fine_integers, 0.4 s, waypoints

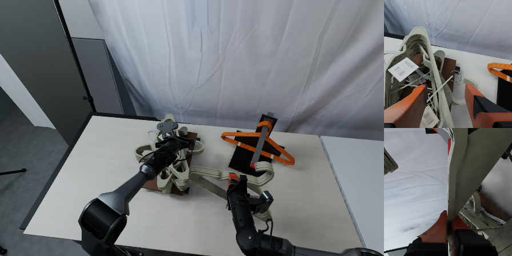R 259 -83 292, 97 11 -22, -23 10 -97, 4. L 449 136 241, 79 -9 -60, 5 -98 21, 50. Camera -95 46 946, 66 4 -75, 9 -100 2
25867,-8311,29216,-13299,13524,-9331,377,44911,13648,24069,26615,2059,12994,5021

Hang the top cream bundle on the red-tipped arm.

25857,-9496,20958,-16947,11197,-12537,0,40151,10887,22379,29344,4695,12097,4983
